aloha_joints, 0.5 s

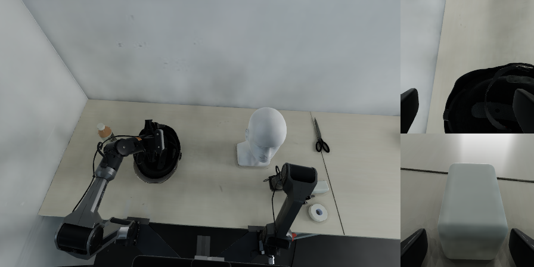R joints -8 119 -31 77 -61 -8, 245 -525 20, 11 -88 -46, -99 -14 2, 78. L joints -6 72 -60 -36 43 106, 332 169 273, 61 -47 -64, -76 -10 -64, 88. Camera -85 -1 1012, 52 2 -86, 6 -100 2
[-0.106, 1.258, -1.050, -0.624, 0.759, 1.843, 0.89, -0.145, 2.086, -0.541, 1.350, -1.058, -0.140, 0.79]

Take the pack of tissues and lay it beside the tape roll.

[-0.106, 1.258, -1.050, -0.624, 0.759, 1.843, 0.90, -0.040, 1.768, -0.532, 1.610, -1.095, -0.479, 0.80]
